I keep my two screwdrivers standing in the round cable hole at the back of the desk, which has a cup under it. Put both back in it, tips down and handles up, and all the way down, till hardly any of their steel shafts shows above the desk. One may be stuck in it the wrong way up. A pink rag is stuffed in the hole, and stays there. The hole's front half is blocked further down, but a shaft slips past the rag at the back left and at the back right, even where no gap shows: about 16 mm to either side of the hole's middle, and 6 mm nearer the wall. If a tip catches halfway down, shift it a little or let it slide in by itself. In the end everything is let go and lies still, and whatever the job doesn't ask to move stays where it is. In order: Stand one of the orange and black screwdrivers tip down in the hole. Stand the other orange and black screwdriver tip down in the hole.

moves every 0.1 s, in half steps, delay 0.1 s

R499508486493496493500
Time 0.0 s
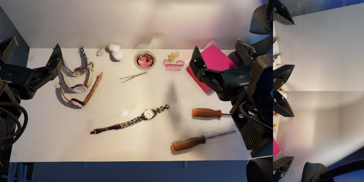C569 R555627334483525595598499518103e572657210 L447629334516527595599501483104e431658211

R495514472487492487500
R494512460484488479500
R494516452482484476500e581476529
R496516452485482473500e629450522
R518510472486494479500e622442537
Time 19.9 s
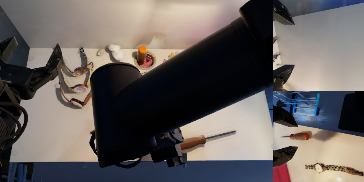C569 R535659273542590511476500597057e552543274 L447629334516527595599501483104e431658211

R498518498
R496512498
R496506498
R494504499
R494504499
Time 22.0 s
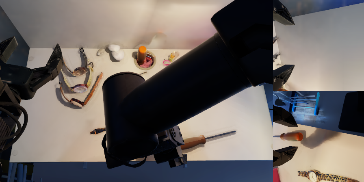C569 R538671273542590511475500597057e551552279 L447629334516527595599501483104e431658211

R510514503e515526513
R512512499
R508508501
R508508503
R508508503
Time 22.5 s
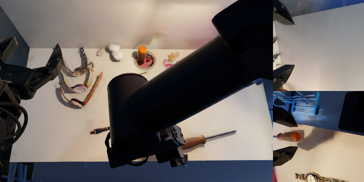C569 R539674274542590510475500597057e553556281 L447629334516527595599501483104e431658211

R506506501502500500460
R504502502502500500460
R504500500500500498460e506508503
R502498502500500498470e506508503
R502500502500500500471
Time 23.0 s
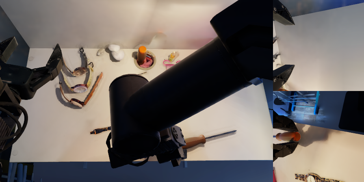C569 R540675274542590511475500597031e553557281 L447629334516527595599501483104e431658211

R504498502500500500471
hold
hold
hold
hold
hold
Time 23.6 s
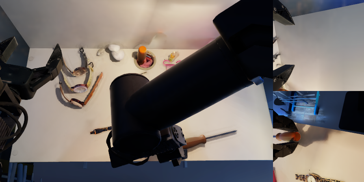C569 R540675274542590511475500597031e555557281 L447629334516527595599501483104e431658211

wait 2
R500480500
R500458500500502502490
R496436504505506510490
R495426511509510515490
R494426519514516521490
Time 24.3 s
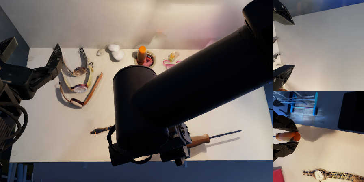C569 R540666274539591511478498598031e561551279 L447629334516527595599501483104e431658211

R490434521517520527490
R490442525517522531490
R490448527517522531490
R489452529517524531490e581466444
R487454531517524531490e575474443
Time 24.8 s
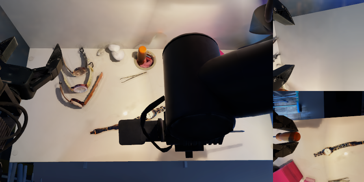C569 R538651280519597518499482598031e582540268 L447629334516527595599501483104e431658211

R489454535517522529490
R489456537515522529490
R487456537515524529490
R486456540517524531490
R486458541517522531490
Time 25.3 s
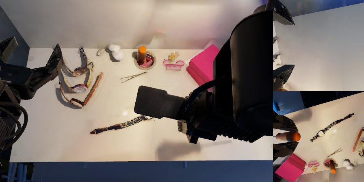C569 R536640289499595530524471593031e600539256 L447629334516527595599501483104e431658211

R486460541515522531490
R484460546515522531490
R484462548515524529490
R484464548515524529490
R484466548515522531490e539542482
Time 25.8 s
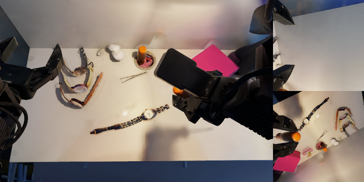C569 R532630301483588545550469581030e613546247 L447629334516527595599501483104e431658211

R485468550515522531490e535546487
R481472550515522531490
R481476552515522529490
R483478552513522529490
R483484552513522529490
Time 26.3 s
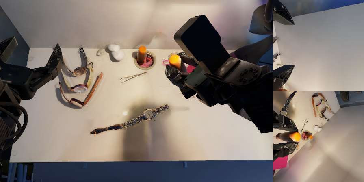C569 R528622315472574562573474564030e620555244 L447629334516527595599501483104e431658211

R483486554515522529490
R483492552513520529490
R483494554511520531490
R483500556511522529490e497542528
R483504558513522527490e490542539
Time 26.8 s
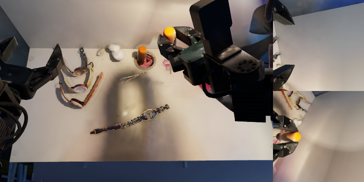C569 R524616330469556577588488545030e621563247 L447629334516527595599501483104e431658211

R479518554508516523490
R482530546503510516490
R491526531501506508490
R494526523
R494522521
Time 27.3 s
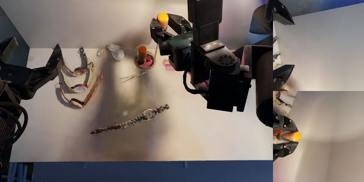C569 R521620341470546584594498535030e618569255 L447629334516527595599501483104e431658211

R494522519500502502490
R493518515
R495516513
R497510510
R495508509
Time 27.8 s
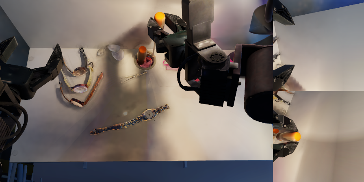C569 R520625345471546584594498534030e615571258 L447629334516527595599501483104e431658211

R495510509
R495512511e497514506
R497508508e498514504
R496504504
hold
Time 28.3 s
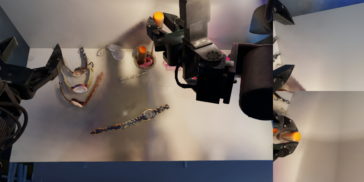C569 R520627347471546584594499533030e614573260 L447629334516527595599501483104e431658211

hold
hold
hold
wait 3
R500510500500500502504
R498520500
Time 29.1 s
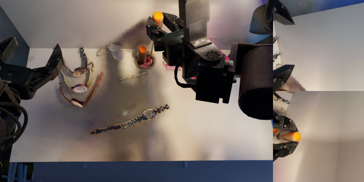C569 R519627348470545584594499534030e614574260 L447629334516527595599501483104e431658211

R500538500
R500548500
R502558500
R502560498
R502556498
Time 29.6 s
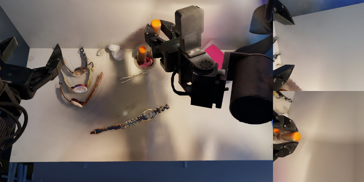C569 R519636348470545584594499534031e613578262 L447629334516527595599501483104e431658211

R502552498
R502544498e498532502
R502540498e500530500
R502536498
R500530500
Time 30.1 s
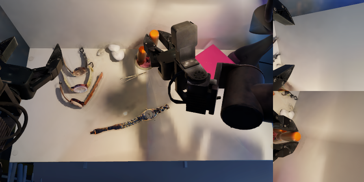C569 R519646348470545584594499534031e612584263 L447629334516527595599501483104e431658211

R500522500
R500518498
R500516498
R500518500
R500516500
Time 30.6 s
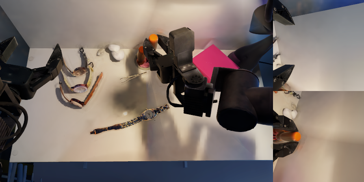C569 R519652348470545584594499534031e611587264 L447629334516527595599501483104e431658211

R500514498
R502512498
R502508500
hold
hold
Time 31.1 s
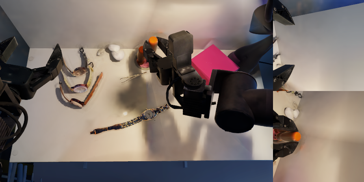C569 R519655348470545584594499534031e610589264 L447629334516527595599501483104e431658211

hold
R500500498498500500518
R500500498498500500518
R500498500500500500514
R500500500500500500506
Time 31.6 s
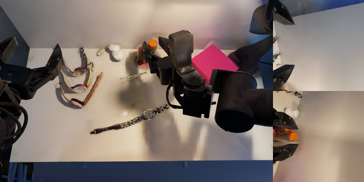C569 R519655348470546584594500534044e611589264 L447629334516527595599501483104e431658211

hold
hold
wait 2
R506486481
R513470463
R521454446500500500511
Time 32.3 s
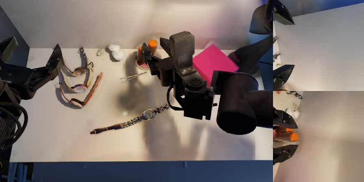C569 R520653345470546584594500534047e612588262 L447629334516527595599501483104e431658211

R526446435500500500511
R526444433500500500508
R524446435
R518458454e533500449
R513472471e523504462
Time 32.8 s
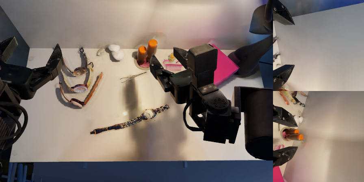C569 R526641330470546583594500534057e622583251 L447629334516527595599501483104e431658211

R507488485
R501498494
hold
hold
hold
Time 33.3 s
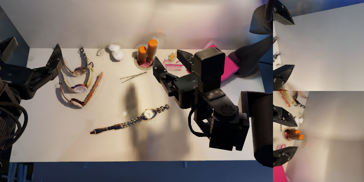C569 R527638327470546583594500534057e624584246 L447629334516527595599501483104e431658211

hold
hold
hold
hold
hold
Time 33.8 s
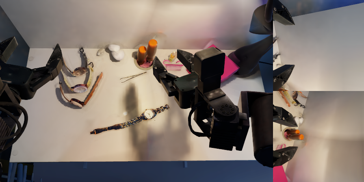C569 R527638327470546584594500533057e624584246 L447629334516527595599501483104e431658211

hold
hold
hold
hold
hold
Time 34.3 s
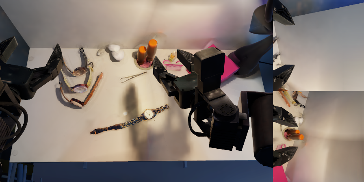C569 R527638327470546584594500534057e624584246 L447629334516527595599501483104e431658211

done
